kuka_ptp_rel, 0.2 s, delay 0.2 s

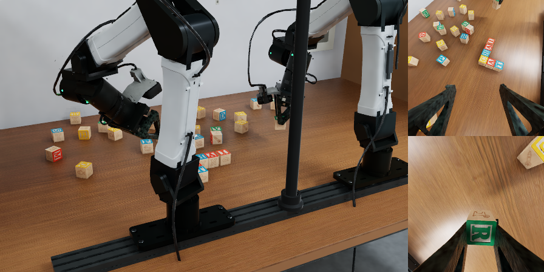R joints 5 97 61 -49 -13 -59, 303 -186 74, 7 22 -97, 90 -44 -3, 30. L joints 25 82 52 -63 46 94, 245 227 135, 26 -66 -70, -92 -38 1, 74. Camera -704 541 548, 83 -40 -39, -44 -90 0

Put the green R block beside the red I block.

R: PTP_REL {A1 8.77, A2 2.75, A3 2.24, A4 0.67, A5 -0.08, A6 0.21}
R: GRIP(17.7)
L: GRIP(75.1)
